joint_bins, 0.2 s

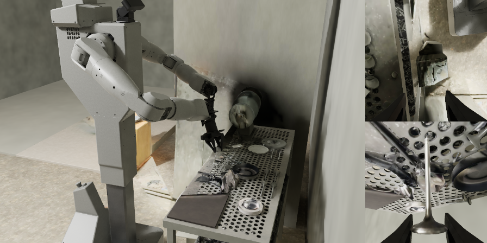R joints -64 -24 96 89 56 -30 90, 586 -38 132, 40 -39 -83, 71 70 1, 36. L joints 30 63 -54 -108 -11 28 71, 453 272 137, -3 -18 -98, -99 14 1, 44. Torso joints -88. Base. Head 0 52. Camera 890 -1572 849, -28 90 -34, 95 30 0

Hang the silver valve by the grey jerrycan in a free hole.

129 129 130 125 129 128 127 0 128 128 128 128 128 128 128 125 128 128 128 128 128 128
